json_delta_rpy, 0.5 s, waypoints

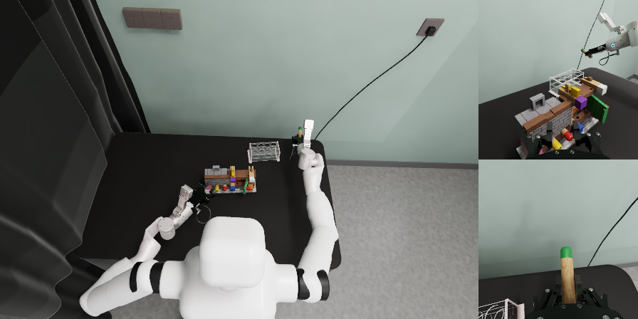R 757 -330 141, 88 -6 -48, -8 -100 -2, 17. L 420 111 181, 81 -57 -14, -57 -82 4, 28. Camera -137 -11 1309, 53 0 -85, 3 -100 3

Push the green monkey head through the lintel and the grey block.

{"right": {"position": {"x": 24.5, "y": 66.0, "z": 76.1}, "rotation": {"roll": -4.4, "pitch": -11.2, "yaw": 12.9}, "grip": 0.00}, "left": {"position": {"x": -15.2, "y": -74.3, "z": 20.4}, "rotation": {"roll": -5.4, "pitch": -5.6, "yaw": -1.9}, "grip": 0.42}}
